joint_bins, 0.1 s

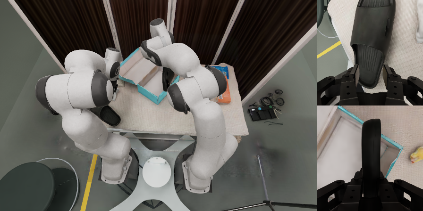R joints 46 28 -23 -94 0 117 -20, 610 11 223, 4 -18 -98, 0 -98 18, 12. L joints -9 -2 17 -143 17 117 -113, 346 354 148, -42 19 -88, 80 -38 -47, 36. Camera -184 -6 1106, 47 3 -88, 10 -99 2

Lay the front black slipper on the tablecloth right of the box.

130 122 126 118 121 131 127 0 128 128 128 128 128 128 128 109
